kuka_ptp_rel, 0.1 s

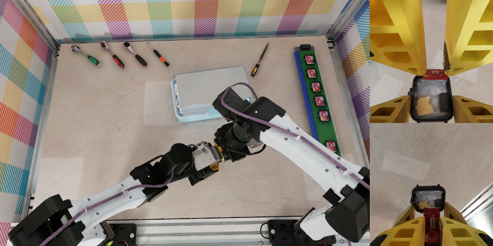R joints 40 97 84 -72 -17 107, 221 -61 150, -14 28 -95, -92 -38 2, 13. L joints -53 83 36 15 12 7, 212 -34 115, 33 -79 -53, -92 -39 1, 37. Camera 28 38 902, 36 1 -93, -2 -100 -2

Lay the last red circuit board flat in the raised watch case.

R: PTP_REL {A1 0.08, A2 0.03, A3 0.03, A4 0.03, A5 0.03, A6 0.11}
R: GRIP(0.0)
L: PTP_REL {A1 0.02, A2 -0.04, A3 0.00, A4 -0.09, A5 0.01, A6 0.01}
L: GRIP(0.0)
